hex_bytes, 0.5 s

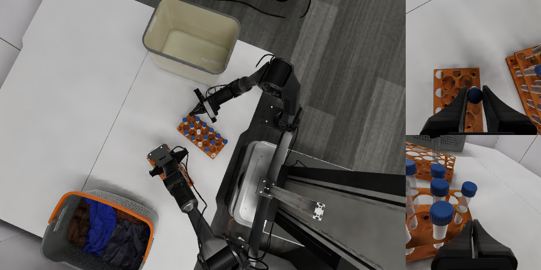R -34 962 215, -83 40 -38, -51 -28 81, 0. L -136 904 28, -28 87 40, 84 1 55, 20. Camera 1033, 1 99 12, 100 -1 0

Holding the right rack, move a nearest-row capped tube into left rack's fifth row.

800800800801803805FFF7AF7F988D800800800EBE
